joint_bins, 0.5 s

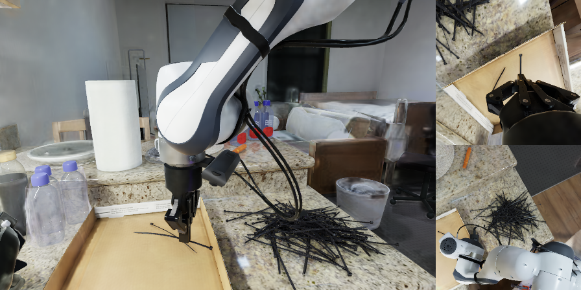R joints 15 9 14 -131 -4 142 -15, 467 266 79, 2 2 -100, -75 66 0, 3. Camera 1 412 399, 87 -42 -25, -44 -90 -1

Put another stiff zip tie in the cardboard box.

128 140 128 128 121 140 133 0
